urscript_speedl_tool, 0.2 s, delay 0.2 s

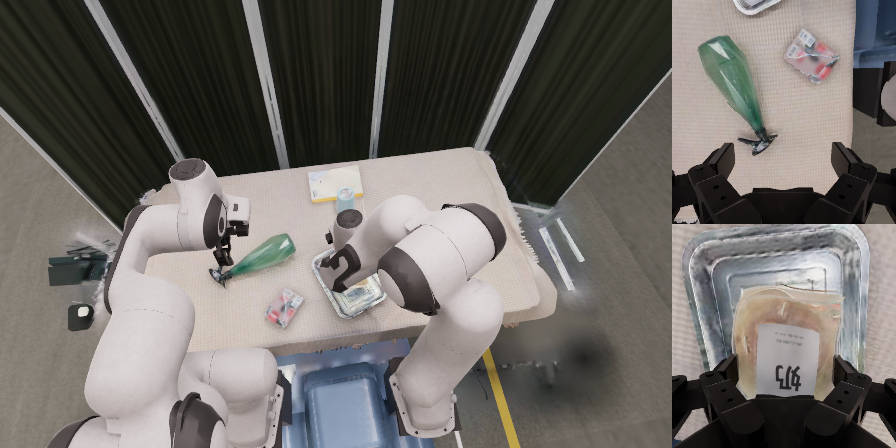R 14 1131 503, 0 100 -1, 91 0 41, 79. L -307 872 459, -1 100 -1, 7 0 -100, 85. Camera 1194, -2 85 52, 100 3 0

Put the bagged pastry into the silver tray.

speedl(in_tool([-0.001, -0.001, 0.029, 0.00, 0.00, 0.00]), a=5) # right
rq_move(18) # right
speedl(in_tool([0.000, 0.000, 0.000, 0.00, 0.00, 0.00]), a=5) # left
rq_move(0) # left
